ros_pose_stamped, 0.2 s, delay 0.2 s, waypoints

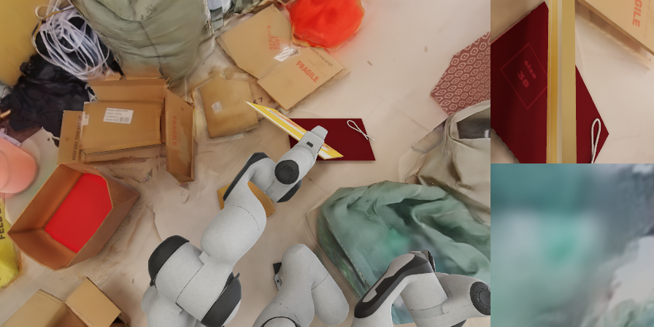R -73 -521 308, 0 1 -100, -97 23 0, 78. L 434 -327 329, 42 -54 -73, 50 -54 68, 7. Camera 138 -20 1269, 30 -6 -95, -21 -98 0
right_pose: {position: {x: -0.0733, y: -0.5210, z: 0.3079}, orientation: {x: -0.619, y: 0.786, z: 0.002, w: 0.001}}
right_gripper: {position: 0.0780}
left_pose: {position: {x: 0.4343, y: -0.3272, z: 0.3293}, orientation: {x: 0.870, y: 0.330, z: 0.107, w: 0.350}}
left_gripper: {position: 0.0066}

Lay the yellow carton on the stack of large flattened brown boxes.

right_pose: {position: {x: -0.0729, y: -0.5205, z: 0.3076}, orientation: {x: -0.617, y: 0.787, z: 0.001, w: 0.001}}
left_pose: {position: {x: 0.4512, y: -0.3247, z: 0.3933}, orientation: {x: 0.880, y: 0.305, z: 0.122, w: 0.344}}
left_gripper: {position: 0.0000}
